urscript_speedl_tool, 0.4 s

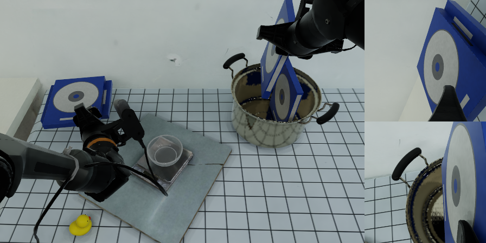R 195 339 493, -1 72 69, 98 15 -14, 15. L -219 496 452, -33 35 87, 31 92 -26, 48. Camera 620, -2 75 67, 100 3 0

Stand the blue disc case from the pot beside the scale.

speedl(in_tool([-0.003, -0.054, -0.047, 0.22, -0.09, 0.68]), a=5) # right
rq_move(255) # right
speedl(in_tool([-0.029, 0.015, -0.003, 0.07, -0.14, 0.23]), a=5) # left
rq_move(134) # left
